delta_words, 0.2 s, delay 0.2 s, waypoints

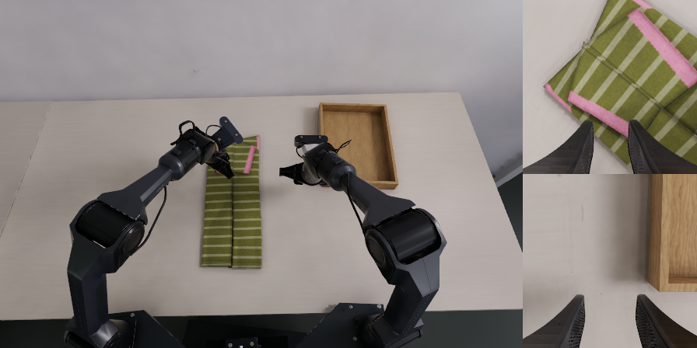R 122 817 407, 1 96 27, 100 0 -5, 39. L -133 804 476, 7 90 43, 62 30 -73, 26. Camera 887, -1 89 46, 100 1 0

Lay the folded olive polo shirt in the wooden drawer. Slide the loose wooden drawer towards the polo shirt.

R right 30 up 20 away 60 tipnear 4 tipleft 5 open 1 L left 5 away 30 tipaway 1 cw 14 tipright 2 open 1
